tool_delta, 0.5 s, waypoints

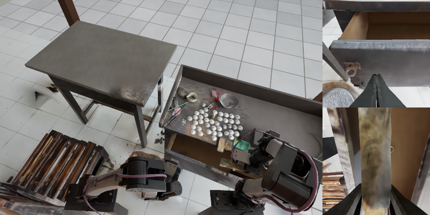R 401 869 248, -5 100 -3, 39 4 92, 31. L 55 935 292, 35 37 86, 93 0 -38, 0. Camera 881, 0 82 57, 100 0 0

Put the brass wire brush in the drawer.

R490507576496495499469 L500500500500500500500
